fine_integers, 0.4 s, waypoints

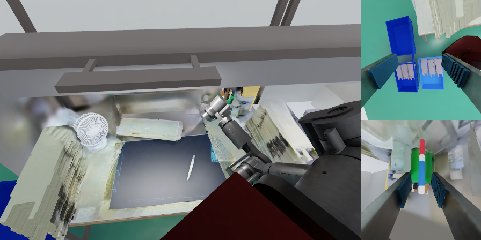R 468 -675 123, 38 -78 -50, 89 45 -2, 33. L 404 375 337, 29 -3 -96, -64 -75 -17, 74. Base. Head -39 45. Camera 39 -48 739, 55 -45 -71, -63 -78 0
46753,-67549,12297,11317,18480,-6745,3318,40447,37504,33702,-28348,10801,-4377,7400,0,0,0,-6798,7858

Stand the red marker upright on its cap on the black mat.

48844,-71792,12352,11406,18415,-6787,3418,40441,37499,33719,-28355,10799,-4369,7400,0,0,0,-6788,7838
